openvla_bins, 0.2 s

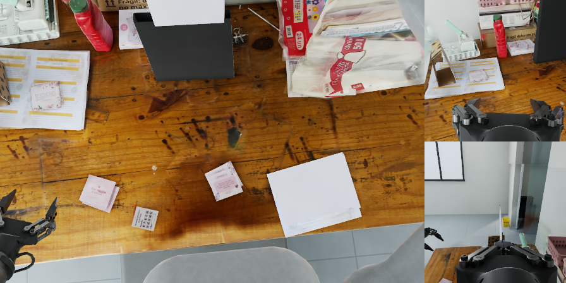R 8 -275 914, -95 8 29, -1 -98 21, 1. L -371 114 1119, 15 -63 76, 98 18 -4, 89. Camera 1314, 0 -25 -97

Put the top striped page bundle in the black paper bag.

127 119 131 127 126 128 0 128 128 128 128 128 128 255
